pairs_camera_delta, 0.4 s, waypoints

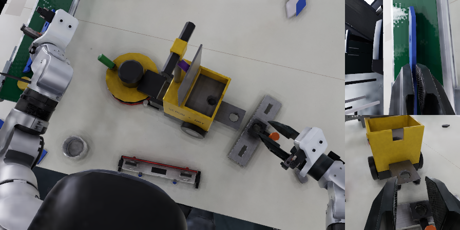R 192 32 653, -69 -57 45, 69 -69 21, 28. L -293 -180 738, -39 -49 78, 70 39 60, 4. Camera 761, 0 -28 -96

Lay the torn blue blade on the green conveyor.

R: position x=+0 y=+0 z=+0 rotation rx=-0.1 ry=+0.0 rz=+0.0 grip=+1 | L: position x=-1 y=-3 z=-2 rotation rx=+0.3 ry=+0.1 rz=-0.3 grip=-4
